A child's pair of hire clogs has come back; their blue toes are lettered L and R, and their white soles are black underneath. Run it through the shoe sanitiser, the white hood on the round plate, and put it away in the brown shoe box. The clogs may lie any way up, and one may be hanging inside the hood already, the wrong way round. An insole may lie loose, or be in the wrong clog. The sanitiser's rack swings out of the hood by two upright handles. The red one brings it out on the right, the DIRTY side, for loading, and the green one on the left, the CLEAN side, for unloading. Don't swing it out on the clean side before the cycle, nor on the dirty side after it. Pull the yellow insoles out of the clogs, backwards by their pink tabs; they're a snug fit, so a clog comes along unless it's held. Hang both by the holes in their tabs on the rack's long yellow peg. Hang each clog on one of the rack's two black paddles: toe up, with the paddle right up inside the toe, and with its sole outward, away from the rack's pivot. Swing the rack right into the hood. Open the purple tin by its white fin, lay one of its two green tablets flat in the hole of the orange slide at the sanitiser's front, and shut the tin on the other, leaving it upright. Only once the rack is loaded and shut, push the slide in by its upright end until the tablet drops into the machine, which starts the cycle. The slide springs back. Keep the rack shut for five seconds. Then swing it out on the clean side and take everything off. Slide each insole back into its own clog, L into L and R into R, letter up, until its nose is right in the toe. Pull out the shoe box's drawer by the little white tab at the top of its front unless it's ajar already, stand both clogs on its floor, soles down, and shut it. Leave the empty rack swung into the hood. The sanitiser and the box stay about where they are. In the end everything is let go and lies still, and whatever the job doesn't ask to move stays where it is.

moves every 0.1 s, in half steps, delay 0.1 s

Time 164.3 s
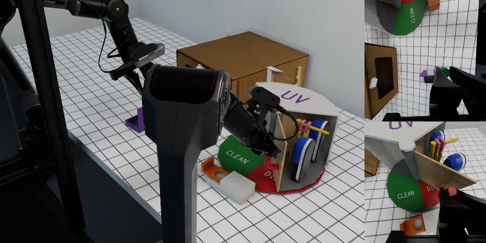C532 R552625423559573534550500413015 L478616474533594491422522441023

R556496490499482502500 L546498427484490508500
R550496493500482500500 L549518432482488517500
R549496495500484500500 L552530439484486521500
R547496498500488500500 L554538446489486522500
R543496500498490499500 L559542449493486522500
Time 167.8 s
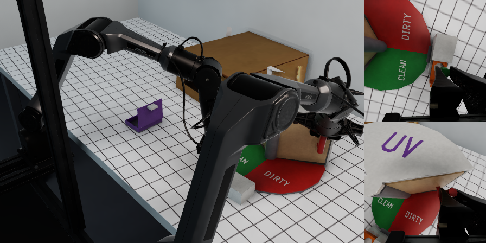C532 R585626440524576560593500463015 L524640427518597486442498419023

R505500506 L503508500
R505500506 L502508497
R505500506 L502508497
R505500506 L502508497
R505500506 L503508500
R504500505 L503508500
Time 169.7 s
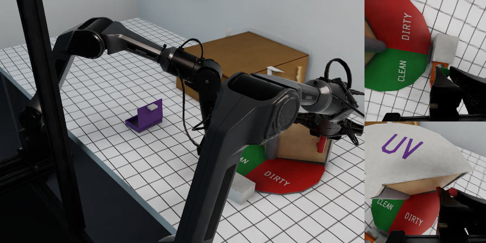C532 R586626440525575561593501462018 L524641427518597486442499418023

R499496502500500500508 L500506500500500497490
R494486501 L500508500501500496490
R494472501 L500510500499502494490
R494464501 L500506500500502493490
R494448501 L502502501500502493490
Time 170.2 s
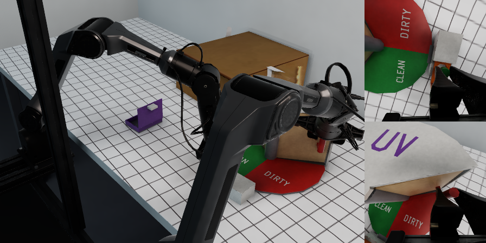C532 R587628440525576561591502459029 L524644427519597486442500419023

R492434501500494497500 L503498500499502494490
R490438500500494497500 L504494498
R490436497501494496500 L504492498
R489438494501494496500 L503494500
R489440492501494496500 L501496498
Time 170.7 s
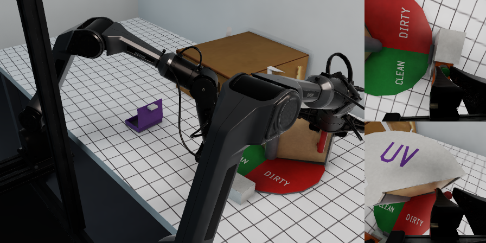C532 R587623441525576560591503459029 L524646427521597486441501419023

R490444493499494494500 L501496498
R491448488499494494500 L501496498
R491450486501496496500 L503498500
R489450484500496497500 L501498498
R489452484 L501500498
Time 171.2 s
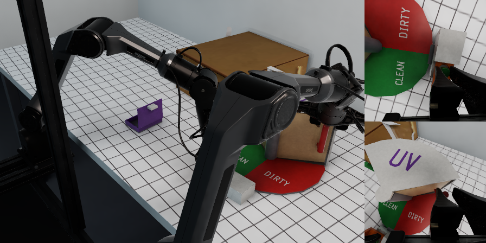C532 R586618440525576561591502460029 L524646427521597486441501419023

R491460486500494497500
R493464490499494494500 L501502498
R494466491499494494500
R492466494501496496500
R492466494501496496500
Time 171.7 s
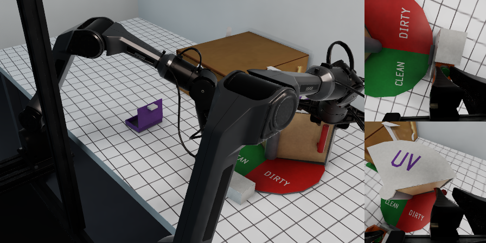C532 R586617439524576560591503459029 L524647427522597486441501419023

R492466494501494496500
R493466492499494494500
R493468492499494494500
R492468494501496496500
R494466495501494496500
R493466492499494494500
R493468492499494494500
R494468495501496496500
R495468494501496496500
R495468494499494494500
R495468494499494494500 L500500500500500500514
R492468494501494496500 L500500500500500500510
R493468492501494496500 L500500500500500500505
R493468492499496494500
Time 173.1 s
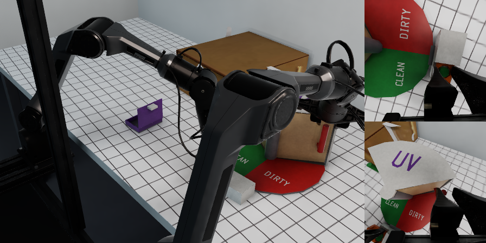C532 R586617439524576560591503459029 L524647427522596485441501419032

R493468492501496496500
R492468494501494496500
R492468494501494496500 L500492500
R492470494501496496500 L500484500
R492470494501496496500 L498468499
R492468494501496496500 L500452500
R492470494501494496500 L494440511496496492500
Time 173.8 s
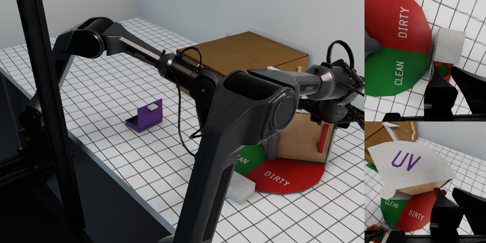C532 R586617439524576560591503459029 L524646427520597486441500419032

R492470494501494496500 L485432523492494487500
R492470494501494496500 L470450543493500490487
R492470494501496496500 L463472562496506492487
R492470494501496496500 L466486565498508493494
R492470494501496496500 L470502550500512493480
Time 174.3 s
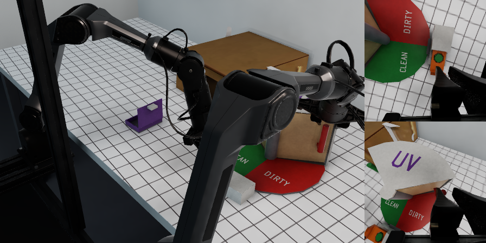C532 R586617439524576560591503459029 L517638433523596482439499420020

R492470494501494496500 L475512533502514494481
R492470494499494494500 L479516524502516494494
R494476495500496497500 L485514519501512496500
R494480495 L495512514501508496500
R494482495 L503508510501502496500
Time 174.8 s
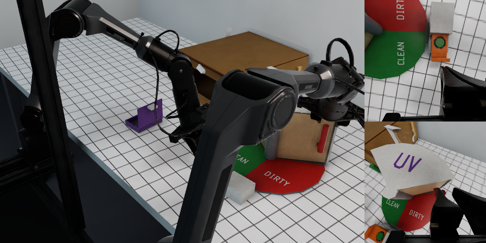C532 R586615439525575561591502460029 L511642438522596480431500427000

R496482495 L505508506
R496482495498496496500 L505510506501500496500
R496482495 L502510507
R495482496 L504514505
R495480496 L504516505
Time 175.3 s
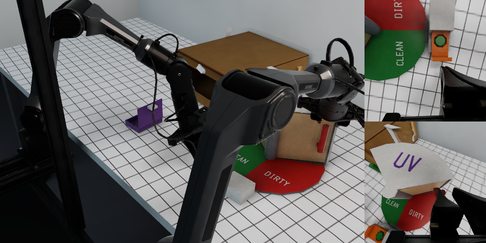C532 R586615439525576560592502460029 L511644438523595480430502429000

R495480496 L506512505
R495480496 L504506505
R494480498 L504500505
R495480496 L504498505
R495482496 L504498505
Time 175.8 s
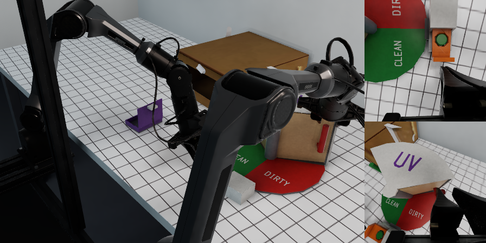C532 R586615439525576560592502460029 L511646438523595480430502429000

R497484498 L504498505
R497486498 L504498505
R497488498 L504498505
R497488498 L504498505
R497486498 L503500502
R497486498
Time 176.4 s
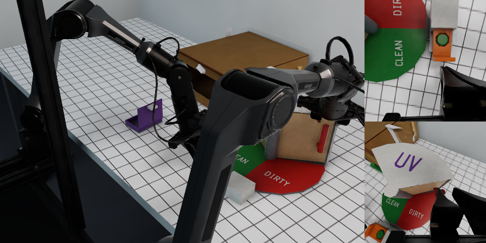C532 R585614439525576560592501460029 L511646439523595480430502428000

R497488498
R497488498
R497488498
R497488498
R497488498
R498490499
R498492499
R500496500
hold
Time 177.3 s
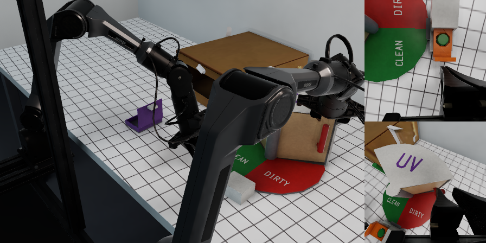C532 R585613438525576560592501461029 L511646439523595480430502428000

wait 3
L504498498
L507498498
L514496491
L518496486499498502500
L520496480
L518498476
L516498472
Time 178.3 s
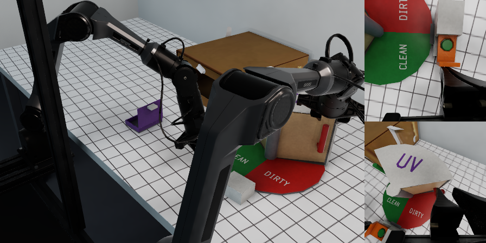C532 R585613438525576561592501461029 L515646438524595479432501427000

L519496469
L520496470
L520496470
L514496475
L511496478
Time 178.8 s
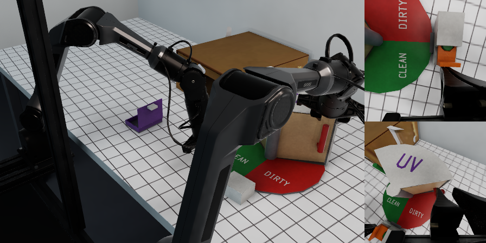C532 R585613438525576561592501461029 L519646434523595480432501426000

L511496478
L513496477
L511496478
L510496480
L511496478
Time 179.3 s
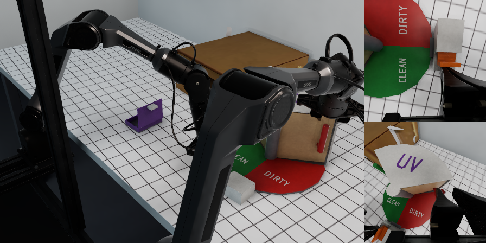C532 R585613438525576561592501461029 L521646432523595480432500426000

L509496482
L505496484
L502496487
L501496488
L502496487
L502496487
L501496488
L501496488
L502496487
L502496487
L501496488
L501496488
L502496487
L495496494
L487496500
L475498513501504496500
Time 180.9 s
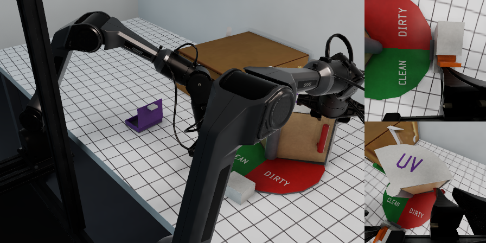C532 R585613438525576561592501461029 L522647431522595480432500426000

L466496525501504496500
L463494529499504494500
L462492534
L468486529
L477480520
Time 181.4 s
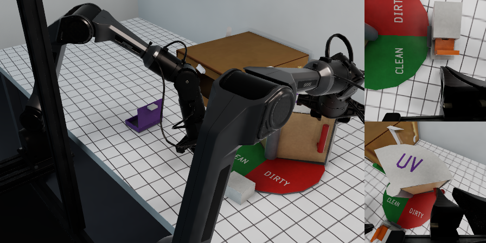C532 R585613438525576561592501461029 L514647436523595479431501427000

R482488511498500503500 L486460512
R465476523496500505500 L490446507
R444470538494504508500 L479454521505500504500
R429468547490506510500 L471466541508498506500
R426472547489508512500 L467478553508496509500
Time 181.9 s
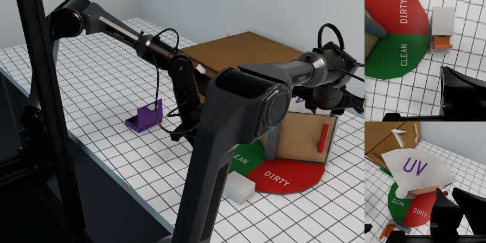C532 R581609442524577558592502460029 L512640440524595479431502427000

R434482543488512509500 L459484564510494510500
R441494541487516508500 L447488573512492514500
R445504539487518508500 L439490577512492517500
R461512528488514506500 L452492556510494513500
R463518529492518504500 L449492554508494513500
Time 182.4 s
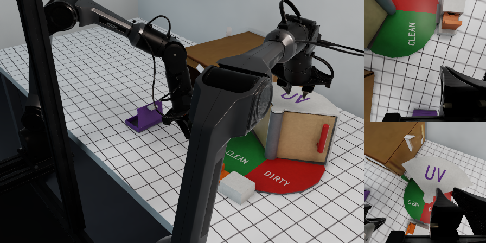C532 R567602451526582551588502452029 L505637453519597486435502424000

R460520533492520501500 L442490556509494514500
R454520540492524501500 L432488566511492516500
R463520532494518501500 L445492549509496514500
R464524531496520499500 L442492549509494514500
R462526534497524498500 L436490552508494516500
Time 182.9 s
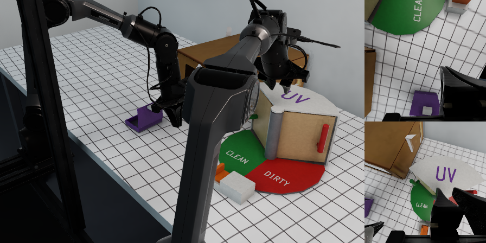C532 R559603458532584544581500441029 L496635464513599492440501420000

R455528539498528496500 L424488560509492517500
R464526531497520498500 L439492544508494516500
R457530533502522494500 L437492543508494516500
R452534536504528491500 L430490545508494516500
R455534536504528491500 L430490542508494516500
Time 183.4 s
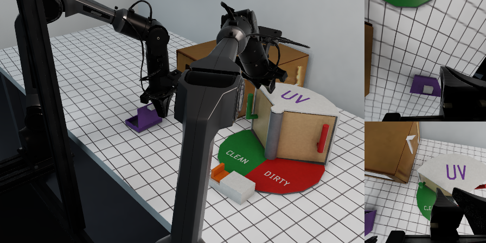C532 R552606464542582539570497429029 L486633474505600497445500416000

R449538537507524490500 L447500530506496512500
R451538531508522489500 L465508516504500511500
R459534527510520490500 L476512509502500507500
R466532522507516490500 L481510505504502505500
R477536520505512494500 L484516505
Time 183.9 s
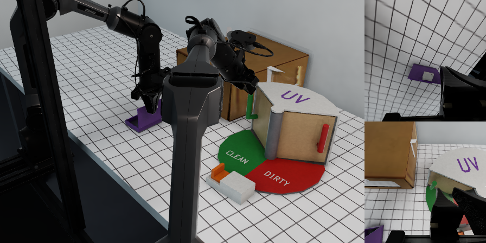C532 R542611471554576537558498418029 L478633478500600499448499414000

R485536516502508494500 L488518503
R492534514501506496500 L492518504
R493526512 L493514502
R496522512 L492510504
R499522512 L492506504
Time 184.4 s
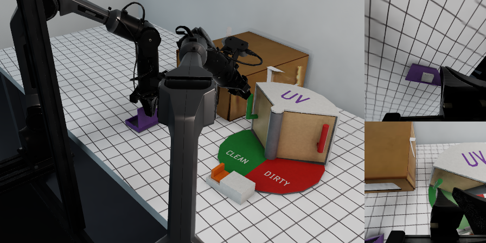C532 R541615473558573535553499415029 L478636478499600499448499414000

R503524512 L490506503
R503524512 L490506503
R503520510 L490506503
R504514508 L492504501
R502512507 L490504503
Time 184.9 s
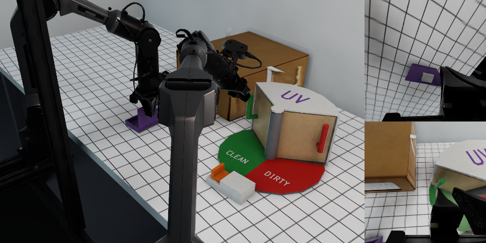C532 R541617474558573535553498415029 L478636478499600499448499414000

R504512505 L493504502
R504512505 L494504501
R504512505 L494504501
R504512505 L494504501
R502512507 L494502501
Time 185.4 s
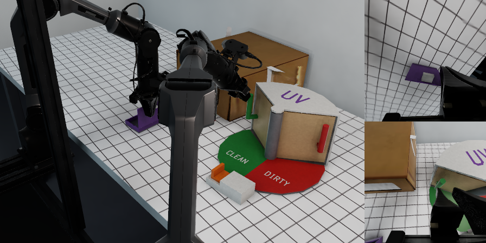C532 R541617475558573535553499415029 L477636479499600500448499414000

R502510504 L494502501
R500508503 L494502501
R500506503 L496502499
R500506503 L496502499
R500506503 L496502499
R500506503 L496502499
R500506503 L496502499
R500506503 L496502499
R500506503
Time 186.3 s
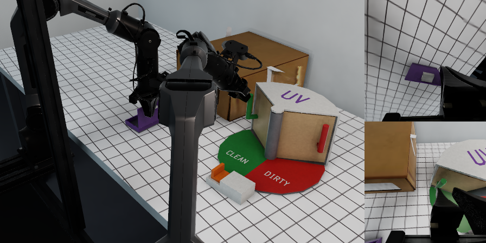C532 R541618475558573535553498415029 L477636479498600500448499415000

R500506503
R500506503
R500504503
hold
hold
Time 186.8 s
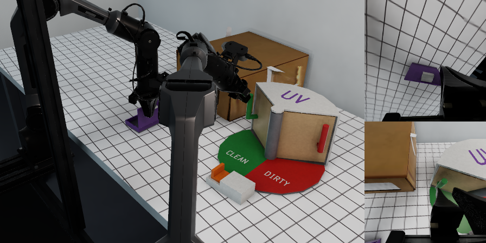C532 R541619475559573535553498415029 L477636479498600500448499415000

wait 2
L498500503
L495500506
L489502512504502498500
L484502518507502498500
L479498527507502498500
L479494531505500496500
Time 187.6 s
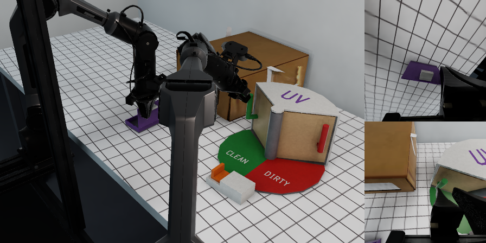C532 R541619475559573535553498415029 L474638480496600501447499415000

L475494536
L473496539504500498500
L473502539
L473508539
L475516536504500498500
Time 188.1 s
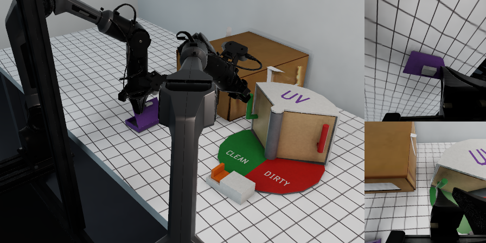C532 R541619475559573535553498415029 L468638487496600503447500415000

L476520535506500499500
L483526529
L486526525
L491524518502500501500
L493522515
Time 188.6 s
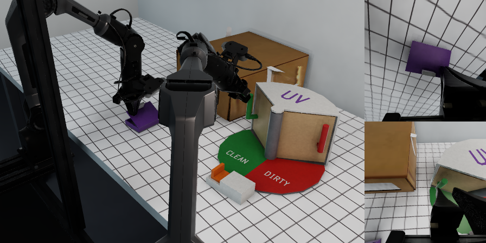C532 R541619475559573535553498415029 L463643492496600505447502415000

L496520512
L497518510
L498516509
L498516509
L500514507
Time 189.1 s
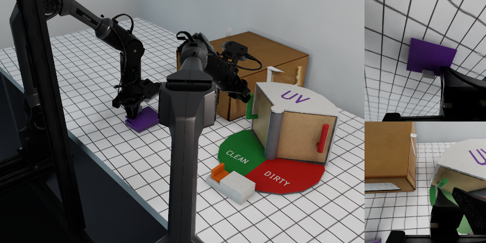C532 R541619475559573535553498415029 L463647493495600505447501415000

L500512507
L501510506
L501508506
L501504506
L501504506
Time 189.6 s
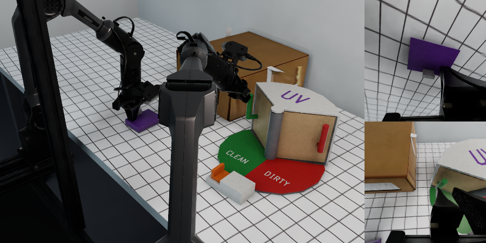C532 R541619475559573535553498415029 L462649493495600505446501416000

L501504506
L501504506
L501504506
L501504506
L499504504
L500504503
L500504503
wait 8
L500492500
L500480500
L501464498
L502448497
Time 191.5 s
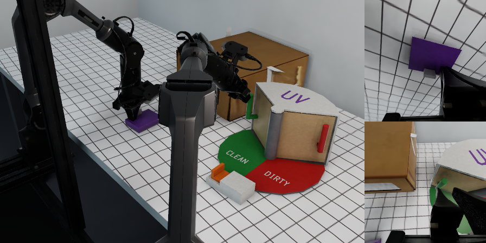C532 R541619475559573535553498415029 L463648494495600505447502415000

L527452475498504493500
L548462454492508487500
L543474457492508487500
L547478445489508484500
L554480436486508482500
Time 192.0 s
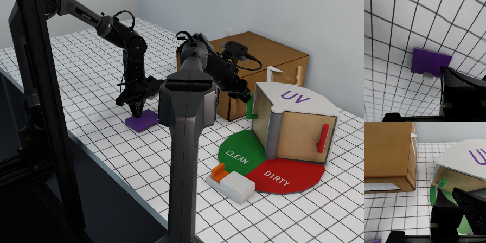C532 R541619475559573535553498415029 L467644490499600503444502417000

L563478424484510478500
L553478440487506480500
L552478439487506480500
L553478430485506481500
L559478419481508478500
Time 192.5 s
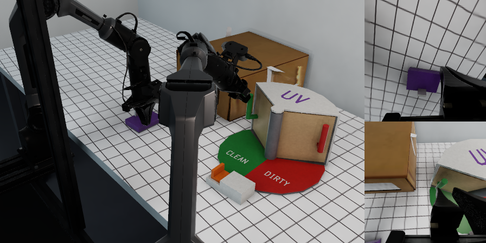C532 R541619475559573535553498415029 L475644479508599494441500419000

L548478434485506481500
L546478432485506481500
L547480425482506481500
L551480413479506479500
L539482429482504484500
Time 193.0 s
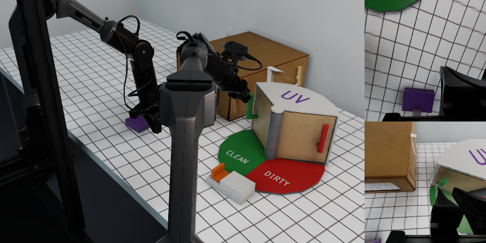C532 R541619475559573535553498415029 L484643466519597483438499422000

L541484430482502484500
L544484423481502483500
L548484414477502480500
L538484431481500485500
L544482436482498484500
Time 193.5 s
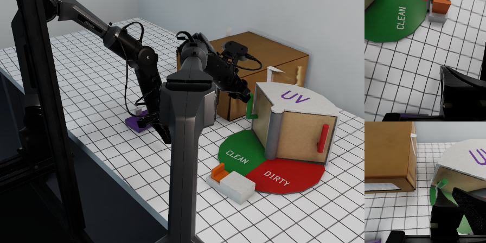C532 R541619475559573535553498415029 L493642452529592472437497423000

L555482434482496481500
L569480429480496477500
L557478445485498481500
L564474453487496480500
L571474456489494479500
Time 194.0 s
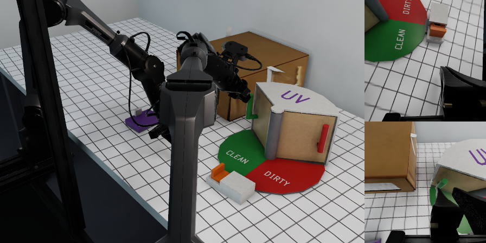C532 R541619475559573535553498415029 L502643443539585465439496421000

L574474456489494479500
L554474466491496483500
L544478468492498487500
L540484470494500488500
L535484471496502489500
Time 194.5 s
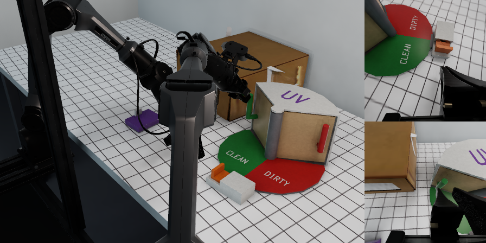C532 R541619475559573535553498415029 L512643439548580465443498418000

L526488472494502491500
L521490473495502494500
L518492473495502494500
L517492475495502494500
L515488477495502494500
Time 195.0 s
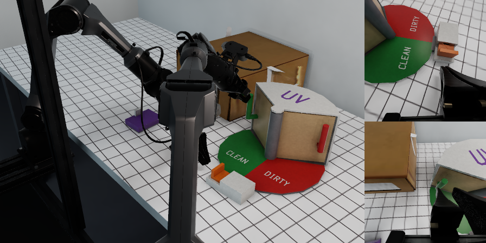C532 R541619475559573535553498415029 L516646437549580465443499418000

L515486477494502495500
L517488475494504495500
L517488475495504494500
L514482475495504494500
L511478478495502494500
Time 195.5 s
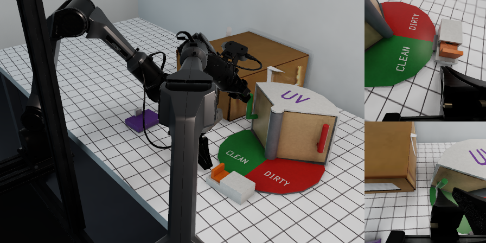C532 R541619475559573535553498415029 L517649436550580466443500418000

L510476480494502495500
L510474480494502495500
L510474480494502495500
L509476479494504495500
L509476479494504495500
L509474479494504495500
L509474479494502495500
L509474479494502495500
L509474479494504495500
L510474480494504495500
L510474480494502495500
L509476479494504495500
L509476479494504495500
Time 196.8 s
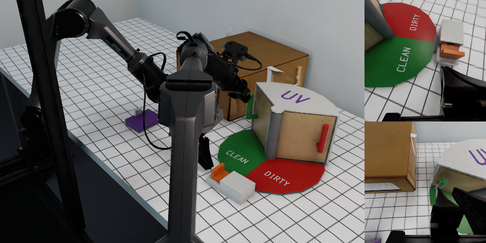C532 R541619475559573535553498415029 L517649436550580466444500417000

L509476479494504495500
L509476479494502495500
L509476479494502495500
L506478482495502496500
L505480484495502496500
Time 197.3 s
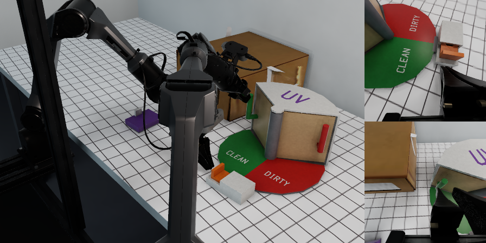C532 R541619475559573535553498415029 L518649436550579466444500417000

L505480484495502496500
L507480485495504496500
L507480485495504496500
L505480486495502496500
L504482485495504496500
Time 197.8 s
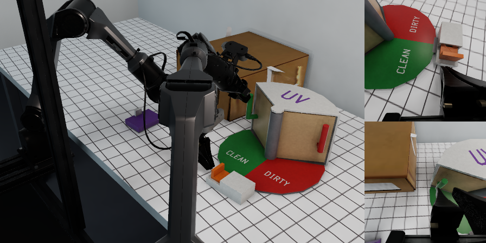C532 R541619475559573535553498415029 L518648436551579466444500417000

L502482484495504496500
L502482484495504496500
L502482484
L502482484
L502482484
